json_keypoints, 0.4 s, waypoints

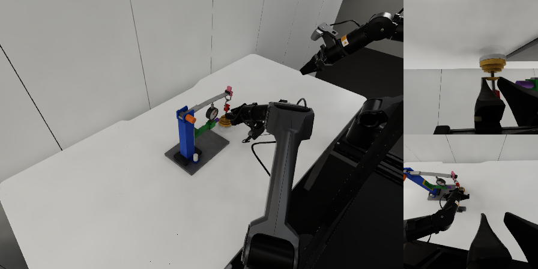R 230 -257 280, 64 14 -76, 11 -99 -9, 37. L 404 -103 77, 86 0 -51, -1 100 -1, 28. Camera -30 517 686, 50 -52 -69, -72 -69 0
{"right": {"points": [153.4, -274.1, 370.6, 226.6, -228.7, 282.3, 233.1, -284.7, 277.1]}, "left": {"points": [300.4, -103.3, 137.2, 403.8, -79.0, 76.2, 404.2, -127.5, 76.9]}}

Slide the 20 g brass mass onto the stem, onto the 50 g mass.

{"right": {"points": [153.4, -274.3, 370.5, 226.6, -228.6, 282.3, 233.1, -285.3, 277.0]}, "left": {"points": [312.3, -94.8, 134.5, 415.3, -86.1, 72.7, 415.3, -106.1, 73.0]}}
